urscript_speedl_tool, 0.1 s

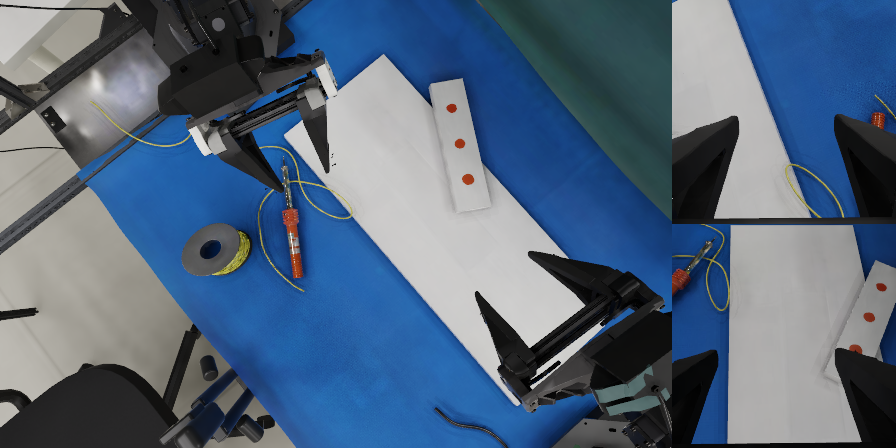R 183 447 -8, -48 53 70, 80 -7 60, 65. L -40 456 111, 41 53 -74, -91 24 -33, 50. Camera 713, 0 99 12, 100 0 0

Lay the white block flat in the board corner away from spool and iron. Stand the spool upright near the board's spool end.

speedl(in_tool([0.020, 0.044, 0.095, -0.08, -0.53, 0.18]), a=5) # right
rq_move(0) # right
speedl(in_tool([0.005, 0.081, 0.044, -0.37, -0.41, 0.52]), a=5) # left
rq_move(65) # left
